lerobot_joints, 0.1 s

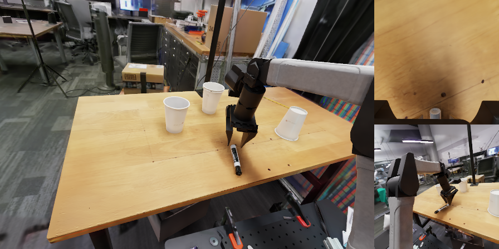R joints 9 115 104 -67 8 33, 392 59 29, 22 -11 -97, -42 -91 1, 40. Camera 27 395 393, 76 -33 -56, -32 -94 11
{"j1.pos": 8.5, "j2.pos": 115.0, "j3.pos": 103.7, "j4.pos": -67.1, "j5.pos": 7.8, "j6.pos": 32.7, "grip.pos": 55}

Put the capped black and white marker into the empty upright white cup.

{"j1.pos": 8.5, "j2.pos": 115.8, "j3.pos": 101.9, "j4.pos": -65.4, "j5.pos": 7.7, "j6.pos": 32.0, "grip.pos": 56}
